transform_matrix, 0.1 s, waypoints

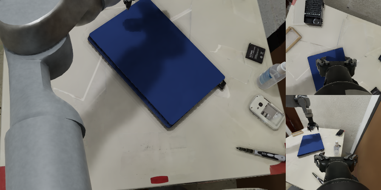R 301 -329 158, 78 25 -58, 29 -96 -2, 102. L 619 42 67, 6 2 -100, 40 -92 0, 94. Camera 99 195 858, 30 -16 -94, -7 -99 15
right matrix: 0.557 0.291 0.778 0.301 0.151 -0.957 0.250 -0.329 0.817 -0.022 -0.577 0.158; gripper: 0.102
left matrix: 0.915 0.398 0.064 0.619 0.397 -0.918 0.024 0.042 0.068 0.003 -0.998 0.067; gripper: 0.094

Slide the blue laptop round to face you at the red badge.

left matrix: 0.912 0.404 0.073 0.645 0.402 -0.915 0.032 0.049 0.079 0.000 -0.997 0.066; gripper: 0.092
